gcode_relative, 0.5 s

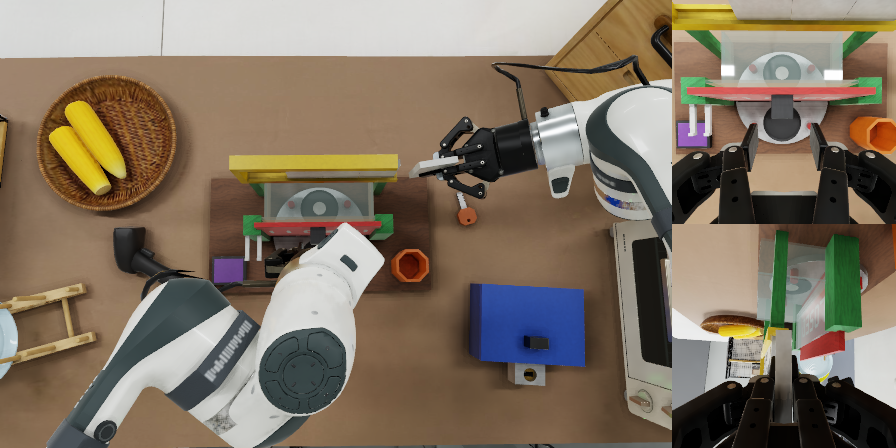R 661 -133 184, -10 88 -47, -99 -14 -5, 11. L 532 45 200, 35 1 -94, 0 -100 -1, 50. Camera 484 11 870, 13 1 -99, -1 -100 -1

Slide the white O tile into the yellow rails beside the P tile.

T1 G91 G1 X0.0 Y3.1 Z0.0 A-0.1 B-0.2 C0.1 S0.3
T2 G91 G1 X0.7 Y0.6 Z-1.4 A0.4 B-0.9 C-0.4 S50.3
